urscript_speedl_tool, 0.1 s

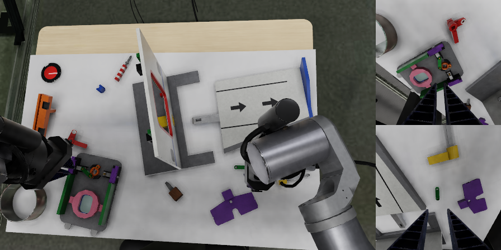R 33 783 72, -14 99 1, -4 1 -100, 35. L -370 734 64, 0 100 -2, 65 1 76, 14. Camera 856, -13 97 21, 99 13 0

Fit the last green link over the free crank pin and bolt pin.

speedl(in_tool([-0.007, -0.006, 0.048, -0.01, 0.15, 0.00]), a=5) # right
rq_move(174) # right
speedl(in_tool([0.001, 0.004, -0.001, 0.00, 0.00, 0.00]), a=5) # left
rq_move(223) # left
